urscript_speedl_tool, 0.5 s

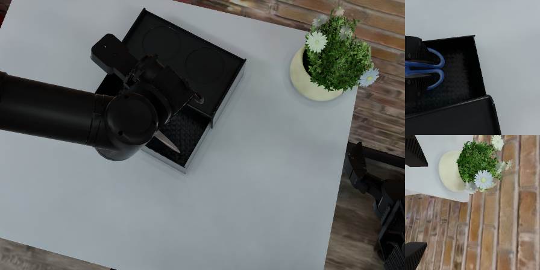R 340 880 229, 10 57 82, 99 2 -13, 108. L -135 937 312, -29 96 6, 63 15 76, 20. Camera 1010, 0 96 27, 100 0 0

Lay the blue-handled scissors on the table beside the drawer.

speedl(in_tool([0.000, 0.000, 0.000, 0.00, 0.00, 0.00]), a=5) # right
rq_move(0) # right
speedl(in_tool([0.010, -0.006, -0.041, 0.00, 0.00, 0.00]), a=5) # left
rq_move(255) # left
